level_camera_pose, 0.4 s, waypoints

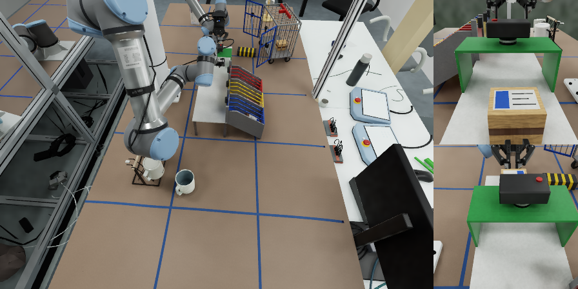R -29 760 1060, 5 77 64, 100 0 -8, 81. L 4 842 1403, -7 47 -88, -100 0 8, 16. Camera 1007, 0 82 57, 100 0 0
R493690515505577564600500492081 L501711601493547412400500508016

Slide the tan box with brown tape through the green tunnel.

L499711581493548413400500508016
